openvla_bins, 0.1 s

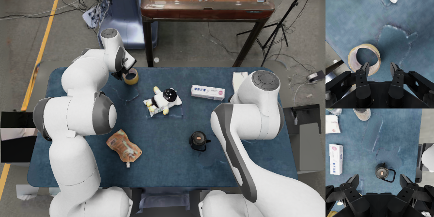R 270 48 831, 2 37 93, -2 93 -37, 85. L -218 -191 1167, 2 38 92, -56 77 -31, 45. Camera 1112, -1 -38 -93

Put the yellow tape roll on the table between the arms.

128 128 128 128 128 128 255 128 128 129 128 128 128 134
